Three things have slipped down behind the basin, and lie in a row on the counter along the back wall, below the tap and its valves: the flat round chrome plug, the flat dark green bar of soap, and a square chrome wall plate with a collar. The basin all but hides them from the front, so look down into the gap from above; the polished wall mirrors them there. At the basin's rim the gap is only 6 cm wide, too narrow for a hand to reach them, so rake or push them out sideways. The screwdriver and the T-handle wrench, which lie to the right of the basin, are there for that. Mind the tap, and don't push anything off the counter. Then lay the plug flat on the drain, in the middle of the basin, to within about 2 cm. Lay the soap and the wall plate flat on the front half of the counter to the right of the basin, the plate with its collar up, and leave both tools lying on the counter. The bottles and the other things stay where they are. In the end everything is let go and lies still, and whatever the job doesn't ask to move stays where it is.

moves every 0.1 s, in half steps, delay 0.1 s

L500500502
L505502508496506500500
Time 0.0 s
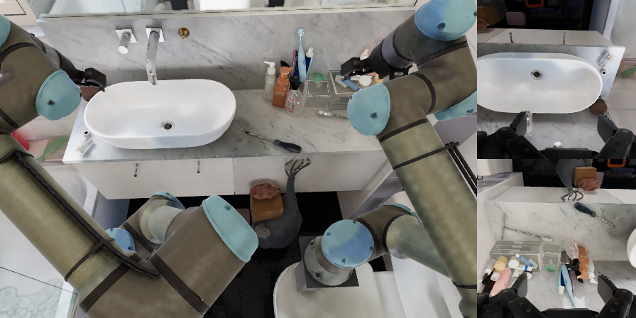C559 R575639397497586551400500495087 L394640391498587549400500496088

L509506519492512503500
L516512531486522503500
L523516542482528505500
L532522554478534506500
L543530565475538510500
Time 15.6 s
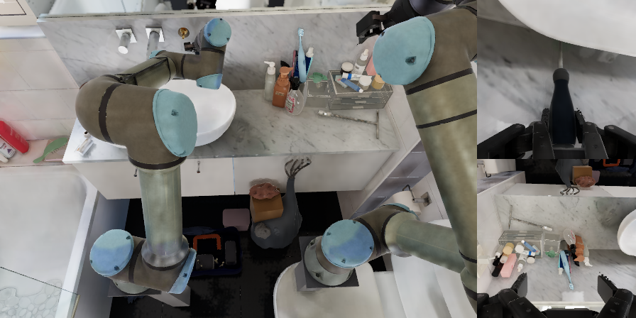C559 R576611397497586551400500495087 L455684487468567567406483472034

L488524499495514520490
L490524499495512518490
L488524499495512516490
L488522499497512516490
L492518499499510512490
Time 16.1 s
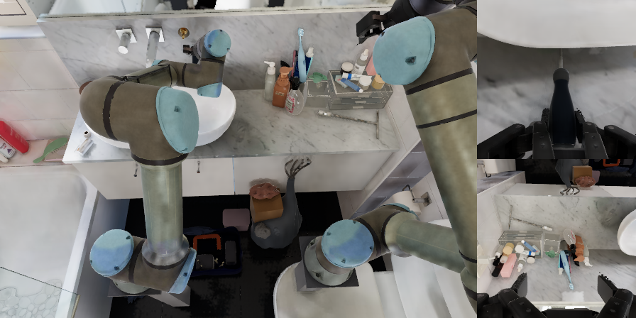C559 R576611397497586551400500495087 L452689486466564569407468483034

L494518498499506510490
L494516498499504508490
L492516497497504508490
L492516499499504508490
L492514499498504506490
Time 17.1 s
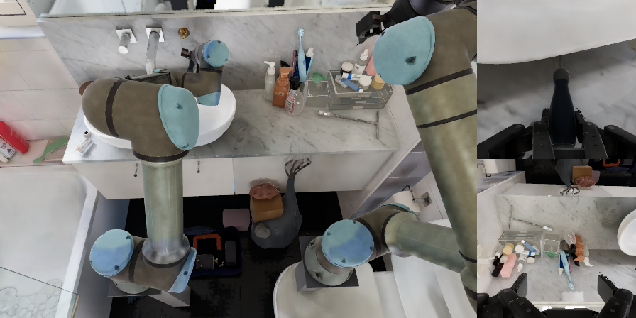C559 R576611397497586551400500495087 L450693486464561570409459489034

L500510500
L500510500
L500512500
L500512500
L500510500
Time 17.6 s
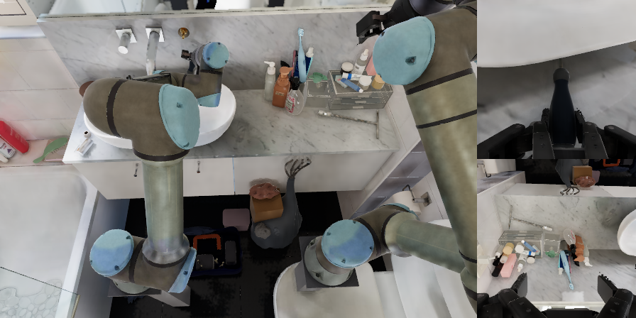C559 R576611397497586551400500495087 L450694486464561570409459489034

L500508500
L500508500
L500510500
L500510500
L500508500
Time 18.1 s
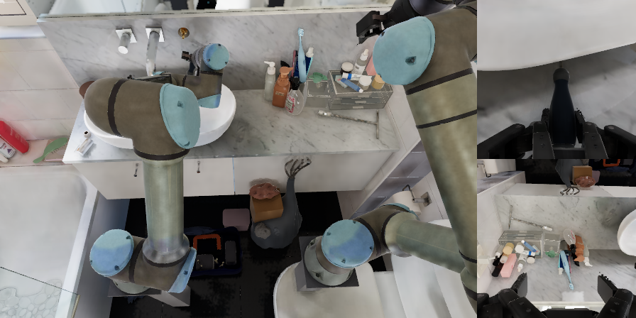C559 R576611397497586551400500495087 L450696486464561570409459489034

L500506500
L500504500
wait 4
L500502500
L500504500
L500506500
L500506500
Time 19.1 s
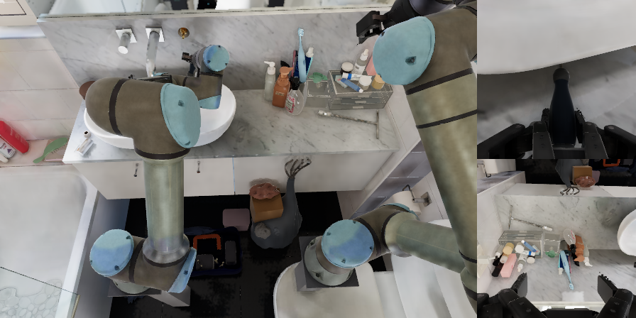C559 R576611397497586551400500495087 L450697486464561570409459489034

L500506500
L500506500
L500506500
L500504500
L500504500
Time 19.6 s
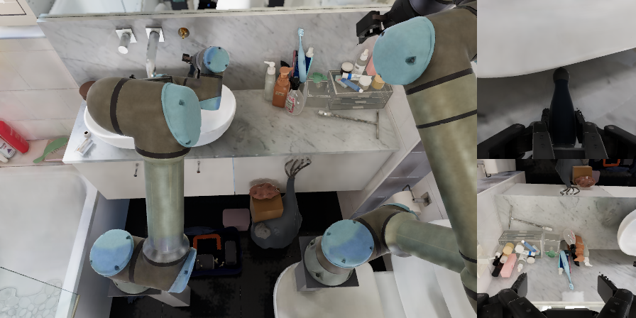C559 R576611397497586551400500495087 L450698486464561570409459489034

L500506500
L500506500
L500508500
L500500500
hold
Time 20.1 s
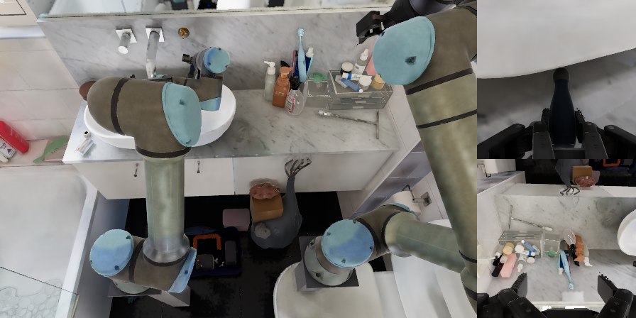C559 R576611397497586551400500495087 L450699486464561571409459489034

L500498500
L500496500
L502494500
L502492500
L502492502
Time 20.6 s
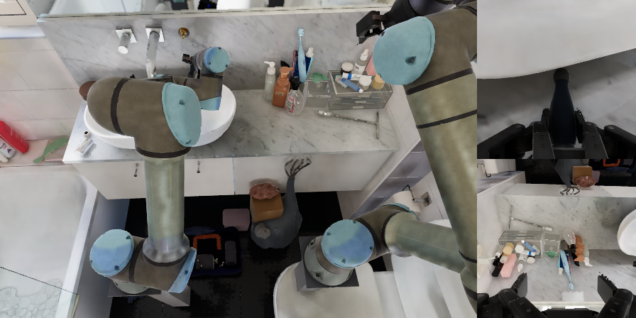C559 R576611397497586551400500495087 L450699486464562570409459490034

L500492502
L500492502
L500494500
L500494500
L500494500
hold
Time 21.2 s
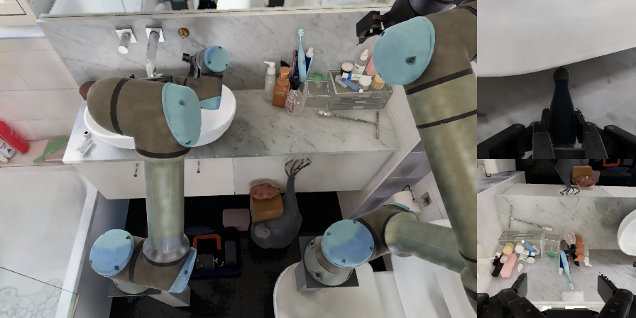C559 R576611397497586551400500495087 L450698486464562570409459490034

hold
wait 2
L512496501502502494490
L524494500501504488490
L534492500499506484490
L532494498497506486490
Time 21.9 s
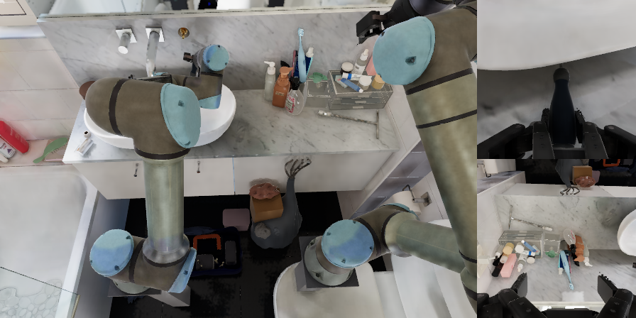C559 R576611397497586551400500495087 L453697486469563571407465491034

L532492500499504486490
L528492500499504486490
L530492500499504486490
L532494500499506486490
L532494502499504486490
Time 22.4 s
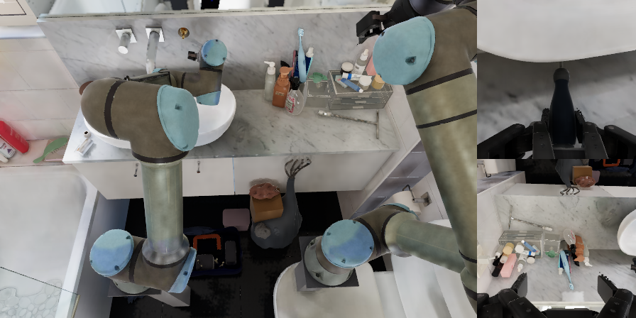C559 R576611397497586551400500495087 L460695486478567571404474495034

L534496502499506486490
L530496502499504488490
L532498500499504490490
L532498500499504492490
L534498500499504492490
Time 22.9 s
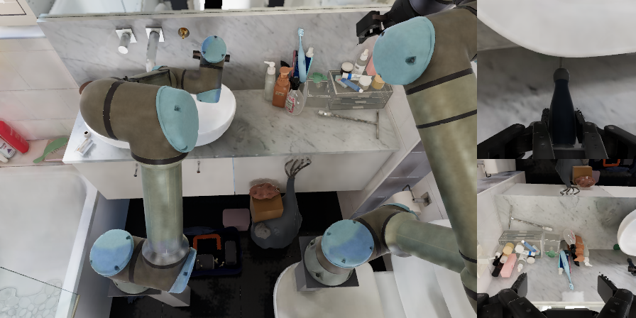C559 R576611397497586551400500495087 L467694486488569571401484498034

L534498502499504492490
L534500502499504492490
L534502502499504492490
L534506502499504492490
L536506501499504492490
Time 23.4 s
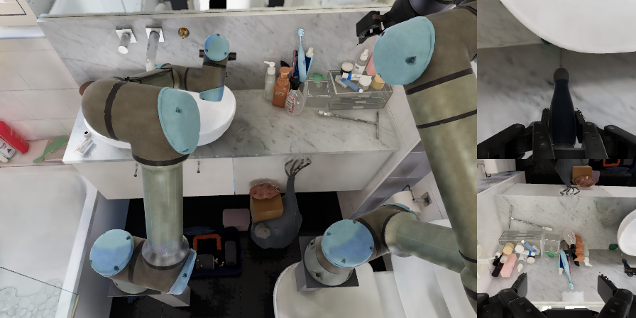C559 R576611397497586551400500495087 L474693487493569572401490501034

L536508499499504492490
L534506500500504494490
L534506502500504494490
L534506502500504494490
L534506502499504492490
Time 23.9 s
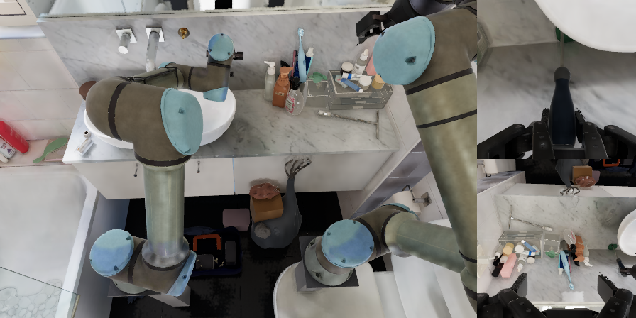C559 R576611397497586551400500495087 L482693487500569572400495504034

L534506502499504492490
L528504502500502494490
L518506501
L508506499
L490504499500502498490
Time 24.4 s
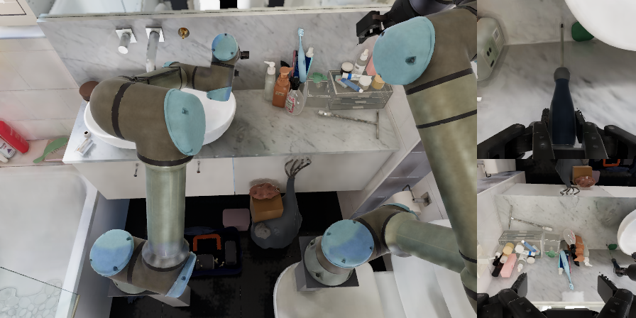C559 R576611397497586551400500495087 L488693487504569572400500506034

L478502500500502496490
L468498498500502494490
L468496498502502494490
L468496498502502494490
L468496498502502494490
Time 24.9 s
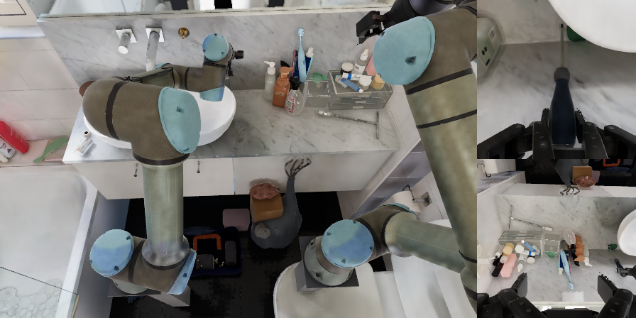C559 R576611397497586551400500495087 L482692487508568573400504507034

L476496498
L474498498502502494490
L472502498502502494490
L466502498501502492490
L468502498500502494490
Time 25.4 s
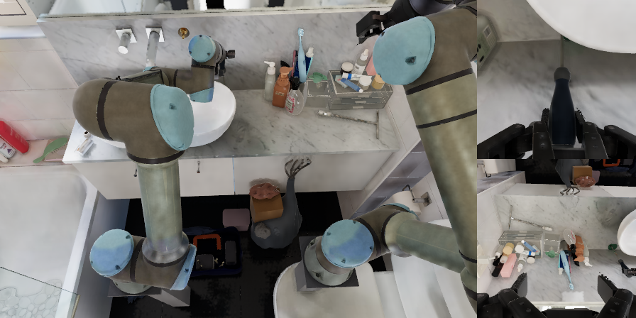C559 R576611397497586551400500495087 L475692486512567573401509509034

L468502498499504492490
L468502496499504492490
L468502496501504492490
L468500498502502494490
L468500498502502494490
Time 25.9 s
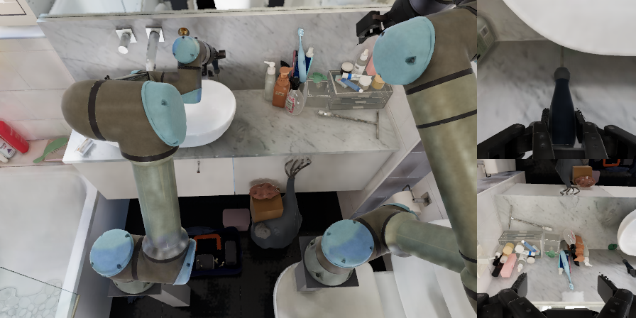C559 R576611397497586551400500495087 L468692486518566573402515511034

L470498498500502494490
L472498498500504494490
L474498498
L476500498500502496490
L482500497
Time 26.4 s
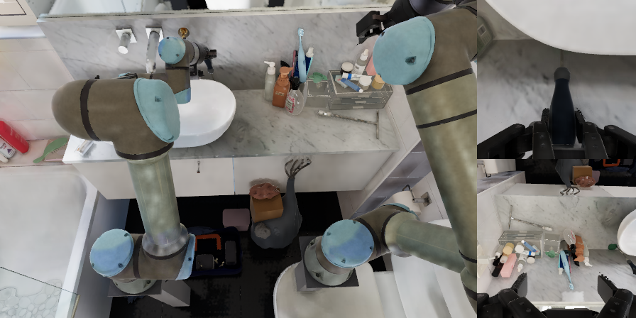C559 R576611397497586551400500495087 L462691486522565573403519513034

L464478497502504496490
L445454494502504496490
L454460495
L482484497
L502504500
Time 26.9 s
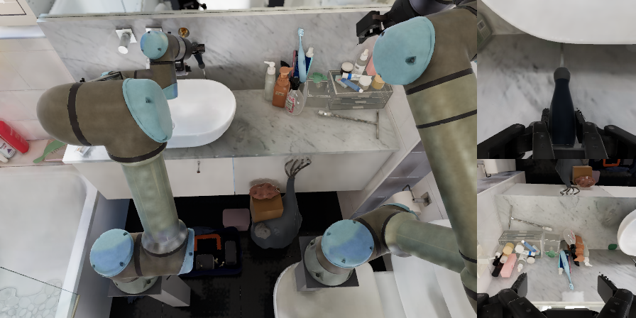C559 R576611397497586551400500495087 L454684485525564573403521515034

L500504500
L500504500
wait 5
L512502499500496506490
L524504500501492512490
L534504500503490518490
L530502502503490518490
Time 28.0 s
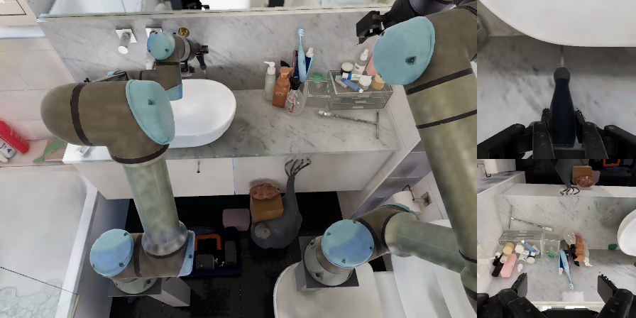C559 R576611397497586551400500495087 L457686485518565574402515511034

L530502502503490518490
L532504504503490518490
L532506504503490518490
L532506504503490518490
L524502504503492514490
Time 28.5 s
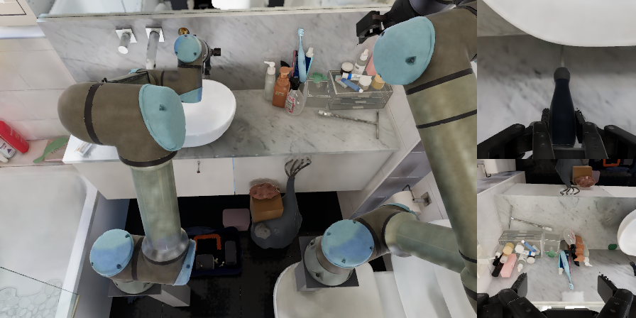C559 R576611397497586551400500495087 L464687486503565576400500503034

L526506504503492514490
L526508504503492514490
L526508504503492514490
L514504503503496508490
L506504502500498504490
